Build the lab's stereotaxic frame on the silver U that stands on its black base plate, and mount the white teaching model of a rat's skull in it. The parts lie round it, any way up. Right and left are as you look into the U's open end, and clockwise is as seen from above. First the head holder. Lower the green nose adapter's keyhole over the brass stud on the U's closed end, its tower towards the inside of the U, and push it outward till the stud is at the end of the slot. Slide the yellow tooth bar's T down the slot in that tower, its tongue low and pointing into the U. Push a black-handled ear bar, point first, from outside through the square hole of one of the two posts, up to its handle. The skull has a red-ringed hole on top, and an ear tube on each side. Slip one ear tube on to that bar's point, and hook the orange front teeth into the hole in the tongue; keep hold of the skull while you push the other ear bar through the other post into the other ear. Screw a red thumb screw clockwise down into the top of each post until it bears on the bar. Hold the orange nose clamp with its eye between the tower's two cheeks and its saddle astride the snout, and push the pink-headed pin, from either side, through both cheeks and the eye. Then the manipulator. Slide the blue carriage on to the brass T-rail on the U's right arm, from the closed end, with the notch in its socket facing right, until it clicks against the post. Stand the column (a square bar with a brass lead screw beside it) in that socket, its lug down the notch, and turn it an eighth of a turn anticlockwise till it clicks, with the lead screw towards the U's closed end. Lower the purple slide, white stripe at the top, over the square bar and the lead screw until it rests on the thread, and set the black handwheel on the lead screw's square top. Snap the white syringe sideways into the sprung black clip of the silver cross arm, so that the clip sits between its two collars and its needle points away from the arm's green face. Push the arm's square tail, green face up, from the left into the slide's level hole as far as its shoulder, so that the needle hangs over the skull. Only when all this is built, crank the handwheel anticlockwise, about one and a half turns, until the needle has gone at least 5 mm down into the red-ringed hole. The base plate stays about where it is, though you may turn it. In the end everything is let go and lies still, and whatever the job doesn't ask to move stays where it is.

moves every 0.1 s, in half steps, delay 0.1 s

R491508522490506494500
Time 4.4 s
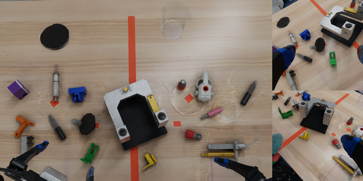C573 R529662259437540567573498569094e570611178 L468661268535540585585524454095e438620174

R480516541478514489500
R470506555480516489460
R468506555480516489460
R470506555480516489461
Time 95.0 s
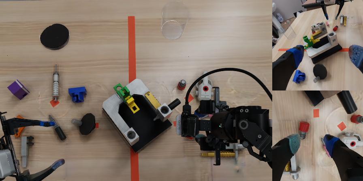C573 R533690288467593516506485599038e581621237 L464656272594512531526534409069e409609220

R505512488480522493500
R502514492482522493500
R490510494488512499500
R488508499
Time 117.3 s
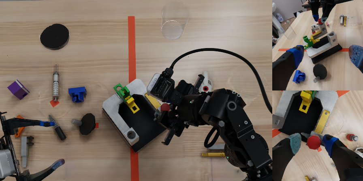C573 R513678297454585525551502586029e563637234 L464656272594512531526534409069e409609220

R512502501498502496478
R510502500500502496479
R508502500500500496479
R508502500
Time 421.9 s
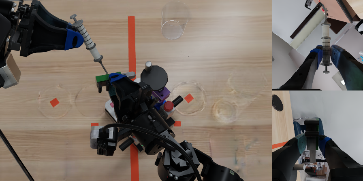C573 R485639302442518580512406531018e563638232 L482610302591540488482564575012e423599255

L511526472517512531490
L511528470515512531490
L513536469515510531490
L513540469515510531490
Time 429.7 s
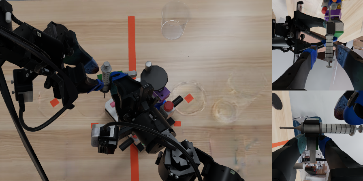C573 R486639302443519580513406531018e564638232 L484630295558581495473525593028e422598254

R523496483512500497490 L476480509492490498500
R548492466522498491490 L482498505484484493500
R546502462516498491490 L486508503484484495500
R534502465520494491490 L484514501480482493516
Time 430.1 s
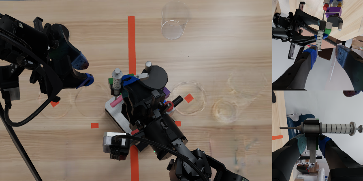C573 R492638299445513582509403521018e569635229 L481626295562578493470532590028e421596252

R532502465529490489490 L484514497474480491516
R525516471529488485490 L480516497470476491509
R511522478527486485490 L482516497470476489500
R496532490527482485490 L480518497470478489500
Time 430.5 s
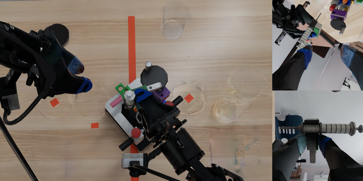C573 R497637293439499580500400499018e576630225 L480628294570570487464550579043e419599251

R486536495525480485490 L478520497470478491500
R474544507523480485490 L478520497470478491500
R459542514523478489490 L478520495470478491500
R469526511512486495490 L478520495470478491500
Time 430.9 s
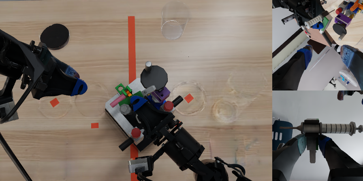C573 R494645292428493569490402480018e575631227 L478630292579559483462569562043e418601248

R490510506 L478520495470478491500
R494496500 L478520495468478491500
R494496498 L478520493468478491500
R494496498 L478520493470480491500
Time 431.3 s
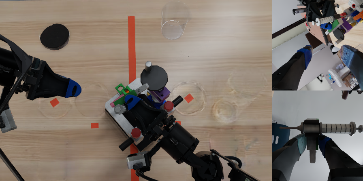C573 R492648293425493566488403477018e573632229 L475633290587547482463584540043e416604245

R494496498 L478520493470480491500
R496496498e503494512 L478522495468478491500
R498496500e503494514 L478522493468478493500
R500498500 L480522493468480493500
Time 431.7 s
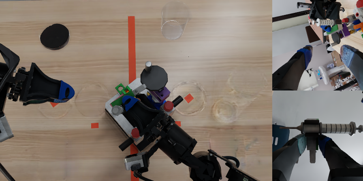C573 R490647293425492565490403477018e573632230 L473635288593534485468593517043e415606242

R504502502 L482520495470480491500
R504502502 L484522495470480491500
L482522493468480491500
L484520493468480491500
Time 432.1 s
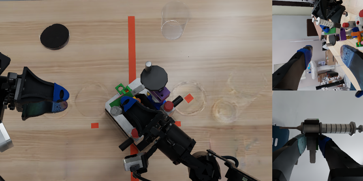C573 R490647293425492565490403477018e573632231 L471637286597522491477597494043e414608238

L484522493468480491500
L488522493470480491500
Re504494510 L490522494468480493500
Re503494512 L492520492468482491500
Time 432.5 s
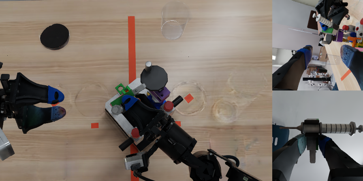C573 R491647293425492566490403477018e573632231 L469639285599511502490595471043e413610235

L494518490470482491500
R498500500 L496520490468482491500
L498520490468484491500e497510476
L500520490468484491500e497512476
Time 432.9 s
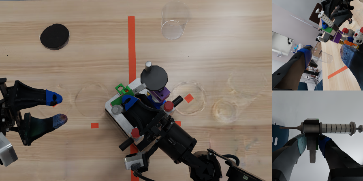C573 R491647293425492565490403476018e573631232 L469641284599503513504587450043e411610230

L502516492470482489500
L506516492470482489500
L508518492470484491500
L510516492470484491500
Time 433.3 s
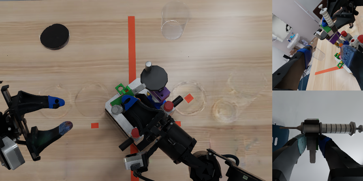C573 R491647293425492565490403476018e573631232 L471644283596497527520573435043e411612226

L512516493470484489500
L518516491470484489500
R500498500 L520518491470484491500
R500498500502500500490 L525516489470486489500
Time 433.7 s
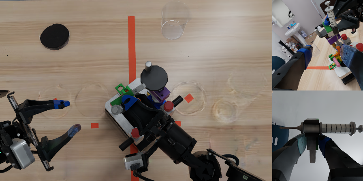C573 R491647293425492566489403476018e573631232 L474645283591494541537556426043e411612223

L526514491470486489500
L532514493472486489500
L532510493476488489500
L524508493482492493500
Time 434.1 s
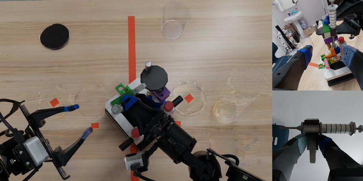C573 R491647293425492566490403476018e573631232 L478647283585495553551536422043e411613221

L522506493488496495500
L518506497490496498500
L518506497490496498500
L518504497492496498500
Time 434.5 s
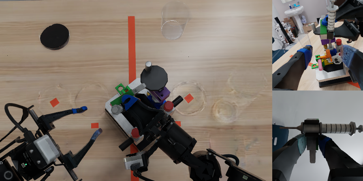C573 R491647293425492566490403476018e573631232 L482648283581497558557527422043e411614221

L518506495492498498500
L518506497492498496500
L512504499
L506504496
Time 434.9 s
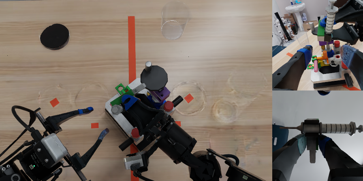C573 R491647293425492566490404476018e573631232 L485648283579498561560520423043e412616221

L502504498
L502504498
L502504498
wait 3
L511498513500504502500
L519498523502508504500
L517492523504508502500
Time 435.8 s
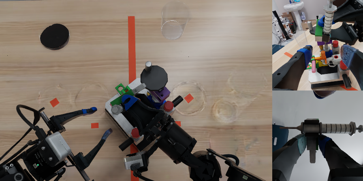C573 R491647293425492566490404476018e573631232 L487649283580499560559519421043e412617222

L513496519
L513498515
L513498513
L508498508
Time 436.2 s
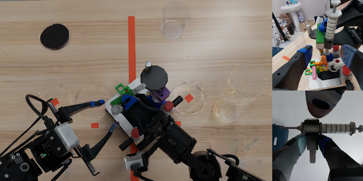C573 R491647293425492566490404476018e573631232 L490649286582499558557520420043e414619224

L508498508
L510500510
L512498511
L512498511
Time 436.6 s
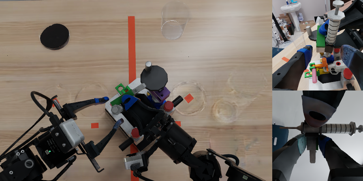C573 R491647293425492566490404476018e573631232 L492649288582499558557520420043e415621226

L508498506
L502498504502500500460
L498498502502500502460
L500498502502500502470
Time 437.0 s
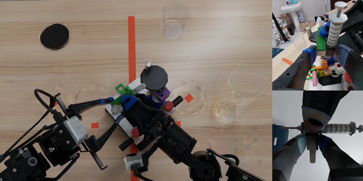C573 R491647293425492565490404476018e573631232 L493649289582499558557520420028e416621226

L500498502502500500474
L500498500502500500474
L500498500502500500474
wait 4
R498500500500500500518
R498498498500500500518
R500498498500500500514
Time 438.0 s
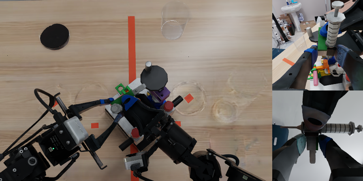C573 R491647293425492566490404476026e573631232 L493649289582499558556522420026e416621226

hold
R513500489
R525502477
R535508470
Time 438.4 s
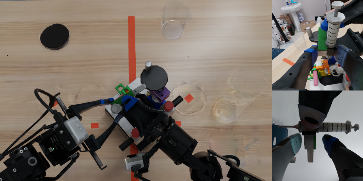C573 R492646292425491566490404475034e574630231 L493649289582499557556522420026e416621226

R533508467
R531510475486496507500
R527512485473492513500
R527514489469490513535
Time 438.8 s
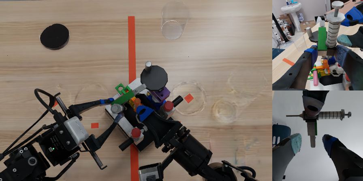C573 R498647288425492565494402482034e579627228 L493649289582499557556522420026e416621226

R527514489469490515535
R526512491471490515522e515484487
R527512489471490513505e513486483 L500500502
R526512493473492511500 L500530492494496504490
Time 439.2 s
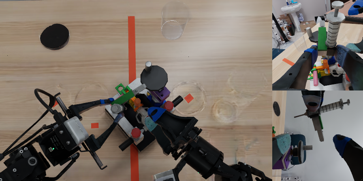C573 R503649285420497560507400504069e582623227 L493649289582499557556522420026e416622226

R522514493478492507500 L499558484488492505490
R520512495480494507500 L499578476482490507490
R514508499488496503500 L499554484488494505490
R516508497486494505500e503498486 L503552486486492507490e513522483
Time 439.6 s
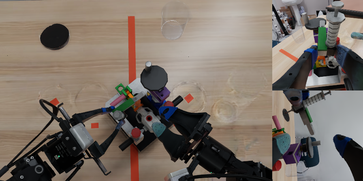C573 R507650284418500557514403520069e584620226 L493658287579505561560517422026e418624225

R520510493478492509500e505498484 L507562486482488509490e519528479
R522510497482496507500 L509556486482488507490
R522512493478494509500 L524520503484490507490
R526514493471492513500 L541488520484488507490
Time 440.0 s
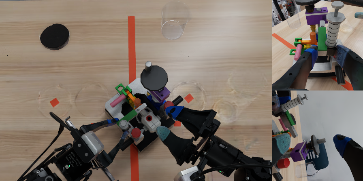C573 R510652284415501553519408533069e585620224 L495669284574518565564511424026e421629222

R532516493469492511500 L543484518492492502490
R532514493469492511500 L532500509
R530512493469490513500 L510516502
R530512495469490515500 L500510502
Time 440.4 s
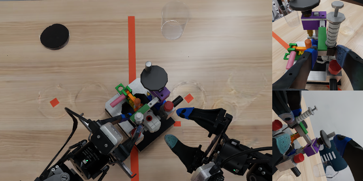C573 R515654282412504547526420555069e586618224 L502668287570522568568508427026e424632224

R532512495469492513500 L498504502
R532512495471492513500
R532512495471492513500
R530514495469492515500 L500500502
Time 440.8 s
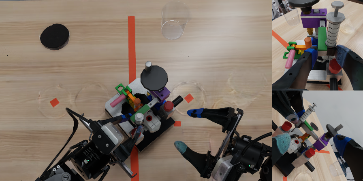C573 R521656281408504540529437572069e586617225 L502669287570522568568508427026e425632224

R526512495471492515500
R520510497475494511500
R512506497480494509500
R506504498490496508500e494512498
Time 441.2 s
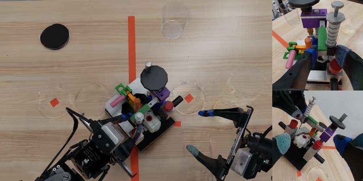C573 R527659280406503535530455584069e586618226 L502669287570523568568508427026e425632224

R504504498490498508500e492512498
R508504496486498509500 L500500502
R510506494484496509500
R510506496484496509500
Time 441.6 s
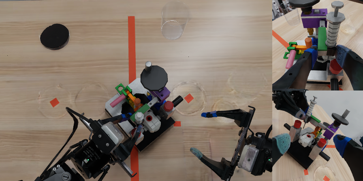C573 R529660280405502532529464589069e585619226 L502669287570523568568509427026e425632224

R504502498492496506500
hold
R496498500
R496500500
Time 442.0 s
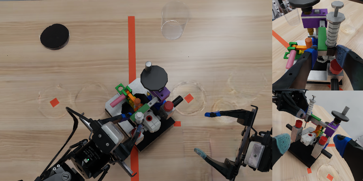C573 R530660280405501531529469591069e585620227 L502669287570523568568509427026e425632224

R496500498
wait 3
L502502498
L504502498
L504502498
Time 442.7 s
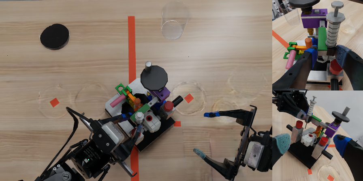C573 R530660280405500531529470591069e584620227 L502669287570523568568508427026e425632224

hold
hold
hold
L500498500
L502498500500502498490
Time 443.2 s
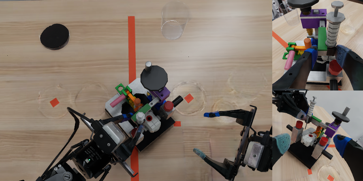C573 R530660280405500530529470591069e584620227 L502669287570523568568508427026e425632224

L504496504
L506494506
L506494506
L508496506
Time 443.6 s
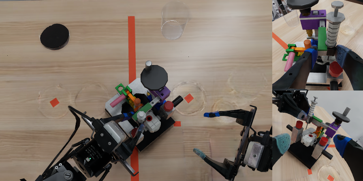C573 R530660280405500530529470591069e584620227 L503669288570522567567508427026e426633225

L508496506
L508496506
L508498506
L508496506
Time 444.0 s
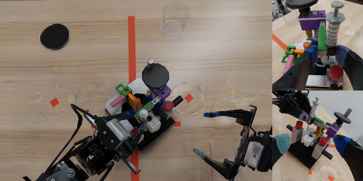C573 R530660280405500530529470591069e584620227 L504669289571522567567508427026e427633226

L508496506
L508496506
L508496506
L500500500
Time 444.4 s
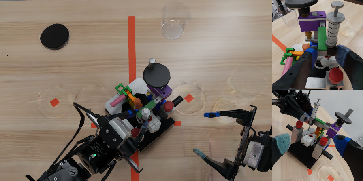C573 R530660280405500530529470591069e584620227 L505669289571522567567508426026e427634226

L500500500
L498500500
hold
hold
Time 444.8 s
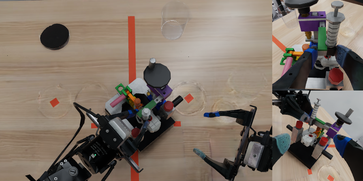C573 R530660280405500530529470591069e584620227 L505669289571522567567508426026e427634226

L502496504498498502490
L502492508496496502490
L502494506
L500500500
hold
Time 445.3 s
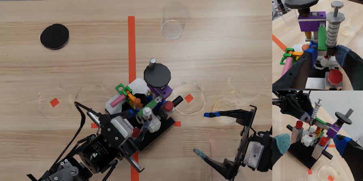C573 R530660280405500530529470591069e584620227 L506669289570524567568508427026e427634227

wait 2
L502496504498500500490
L506496506496500502490
L506494506
L508494506496500504490
L508492506
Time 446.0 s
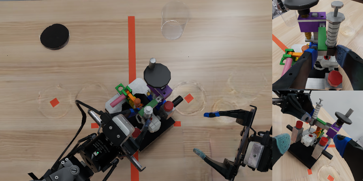C573 R530660280405500530529470591069e584620227 L506669290569526567568507427026e428634227

L508492508498502502490
L506492504
L504492502
L502494500
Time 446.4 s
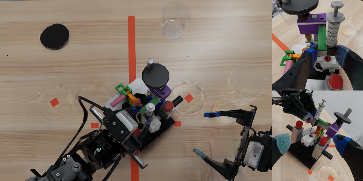C573 R530660280405500530529470591069e584620227 L507668291569529566568508427026e428634228

L502494502
L502494502
L502494502
L502494502
L502496500
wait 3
L500498500500500500518
L500498500500500500518
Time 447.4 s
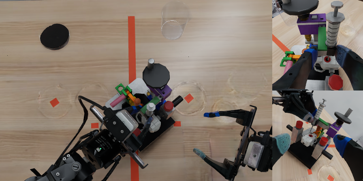C573 R530660280405500530529470591069e584620227 L507668291569529566567507426027e428634228

L500500500500500500515
L498510496
L487506487
L479500481
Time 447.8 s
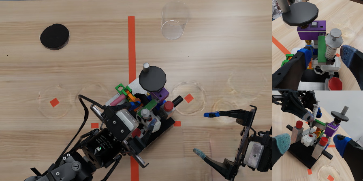C573 R530660280405500530529470591069e584620227 L508666291570527566567507426042e428633228

L477498481
L483500487
L486498489
L486498489
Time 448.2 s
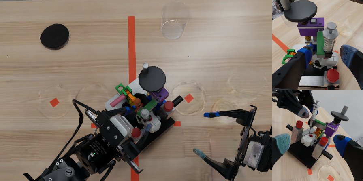C573 R530660280405500530529470591069e584620227 L505665288570527566567507426043e425632226

L486500489
L486500489
L484500489
L486500491
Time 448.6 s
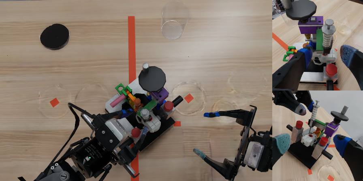C573 R530660280405500530529470591069e584620227 L503664286570527566566507426043e423630225

L490502494
L494502498
L494502500
L496504500
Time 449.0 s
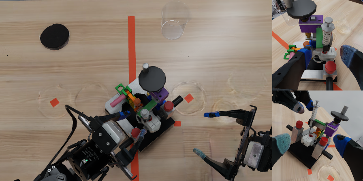C573 R530660280405500530529470591069e585620227 L502664285570527566567507426043e422629224

L496504500
L496504500
L496504500
L498502500
L498502500
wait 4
R492500506494510496500 L474490491502506494500
R484500509486518491500 L447478482504512490500
R488496503488514493500 L447482486504510492500
R492494508490516492525 L451480484504512490527
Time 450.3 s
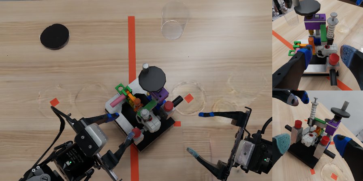C573 R527661281407505537534475590069e586619225 L495662283574524563564506423043e417624222

R490500510487520487524 L443476479507516488527
R490496506488514491513 L443486485504512494516
R490496506488516491500 L445486485504512492500
R490498510486520489500 L443478479507514488500
